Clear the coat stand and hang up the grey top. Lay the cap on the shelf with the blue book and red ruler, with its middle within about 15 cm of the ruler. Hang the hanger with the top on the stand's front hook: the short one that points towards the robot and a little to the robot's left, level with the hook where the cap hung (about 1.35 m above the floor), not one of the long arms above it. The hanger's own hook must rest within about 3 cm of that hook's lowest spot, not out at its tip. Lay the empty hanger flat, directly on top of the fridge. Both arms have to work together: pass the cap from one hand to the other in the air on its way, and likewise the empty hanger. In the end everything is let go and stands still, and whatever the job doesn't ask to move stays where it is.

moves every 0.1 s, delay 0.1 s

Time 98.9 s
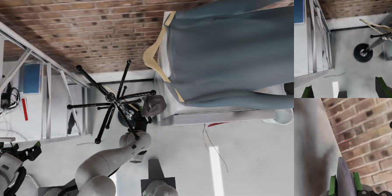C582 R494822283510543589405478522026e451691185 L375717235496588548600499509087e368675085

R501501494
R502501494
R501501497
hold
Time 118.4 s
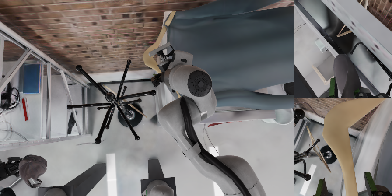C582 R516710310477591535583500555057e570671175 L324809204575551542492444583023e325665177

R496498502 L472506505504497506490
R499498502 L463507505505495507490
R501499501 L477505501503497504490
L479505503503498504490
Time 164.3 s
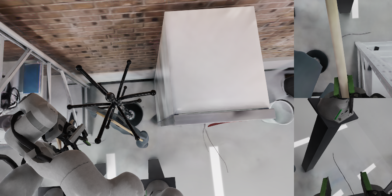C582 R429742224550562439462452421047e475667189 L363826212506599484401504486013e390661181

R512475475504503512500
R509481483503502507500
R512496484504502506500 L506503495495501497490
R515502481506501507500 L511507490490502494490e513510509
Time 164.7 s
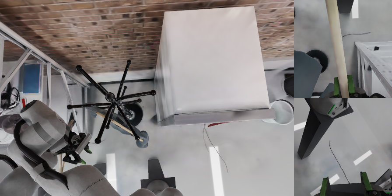C582 R433734216539570441466451420047e490656179 L364826212507598483401505487013e391661181

R523491472509501511500 L511510491487502494490e517515515
R527483476510501510500 L510508493488503495490
R526488482510500508500 L513505491488503494490
R523491487510500507500 L512502492489502493490
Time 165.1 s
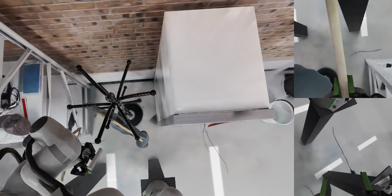C582 R442729207528582449471457414047e509649166 L370829207515593466401512489013e395666185

R524485490511500508500 L513500492490503493490
R527482492511500508500 L517498492490504492490
R527482494510500507500 L519496492490503492490
R527484496511501507500 L520493493491503491490
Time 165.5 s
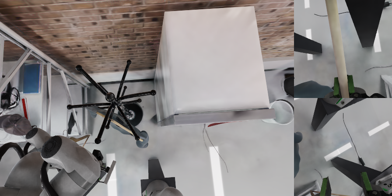C582 R452722203518591463476468409047e529649152 L377828203523585452403522491013e395668189

R527483498511501507500 L522490492492504489490
R528483497511501507500e531517458 L524487492493504489490
R533480496513501508500e530524449 L528479494494504487490
R537478497515501509500 L535471497494505483490
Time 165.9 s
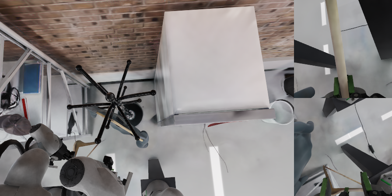C582 R463714202508597478477480405047e546656137 L386823199533574442407536493013e394668190

R535480496514501509500 L533468499495504484490
R528485496511501507500e521532461 L524473501496503488490
R523489498509501505500e508526465 L522474500497504489490
R515492501506501503500 L516483500498503492490
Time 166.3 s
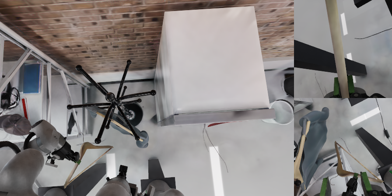C582 R477705200496600497476496403047e557670119 L399810199543562435416554496013e389664187

R516491497507500504500 L514481502499502493490
R517491496508500505500 L516476500499502491490
R524487496511501506500e511536472 L521468501499503489490
R519492496507501504500e504527477 L513479502499502493490
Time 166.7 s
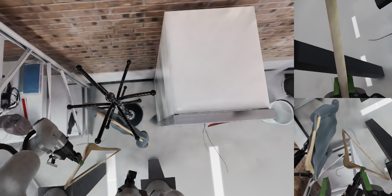C582 R484700199489599509475506403047e560678110 L406801199548555432423564498013e386661184

R508499500 L512480501499502494490
R498501503 L515474500499503492490
R497500502 L519466501500503490490
L511478501500502494490
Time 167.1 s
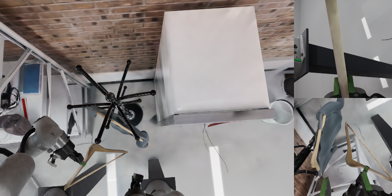C582 R487699198488598514474510404047e560684104 L413790199552549430431573500013e382658180

L510479500500502495490
L513474499500502493490
L517465501500503491490
L510477501500502494490
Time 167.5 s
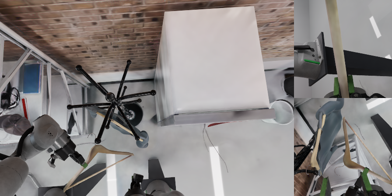C582 R487699198487598513474510404047e560684105 L418779199554544428439579502013e378655175

L509479500500502495490
Re496501496 L512473498501502494490
Re496501496 L516464499501502493490
L510475500501501495490
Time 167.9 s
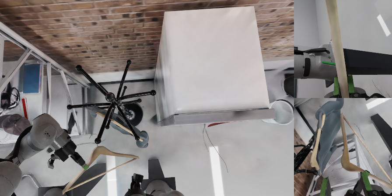C582 R487699198487598513474510404047e560684105 L423768198556539427447584505013e373652170

L509478499501502495490
L511473498501502494490
L514464498501502494490
L509476499501501496490
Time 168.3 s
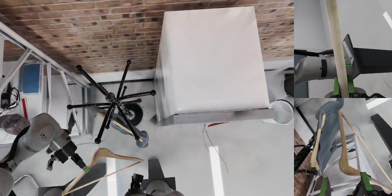C582 R487699198487598513474510404047e560684104 L427756198556536426454588508013e368650164

L508477498501502496490
L511472497502502494490
L513463497502502493490
L508475498501501496490
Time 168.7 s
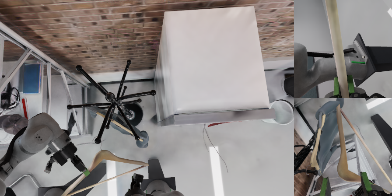C582 R487699198487598513474510404047e559684104 L431745196557534425461591511013e362649159

L508478498501501497490
L511472497502502495490
L512463495503502494490e492499481
L507475497502501497490e497499486
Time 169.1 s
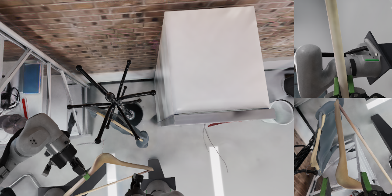C582 R487699198487598513474510404047e559684104 L435733195557532424467593515013e357649154

L507477497502500497490
L509471496502501495490
L510464494503501495490
L507475496502501497490
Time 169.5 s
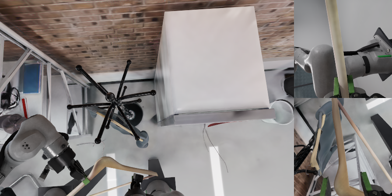C582 R487699198487598513474510404047e559684104 L437721193558532425473594519013e354649148

L507482497501501497490
L506482498501501497490
L505481498502500497490
L504484497501500498490
